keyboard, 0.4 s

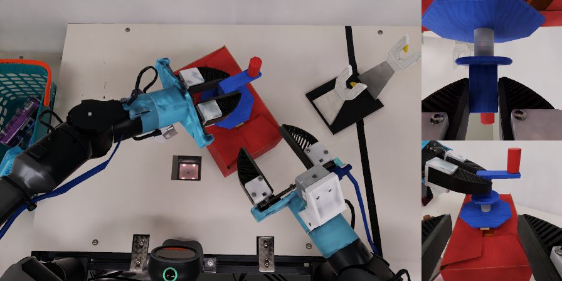R 89 487 134, -49 17 85, 87 0 50, 70. L 27 483 234, 80 40 45, -48 -4 88, 26. Camera 700, -1 96 27, 100 1 0

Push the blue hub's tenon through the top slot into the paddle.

L> a3 f19 s1 k1 j2 x26
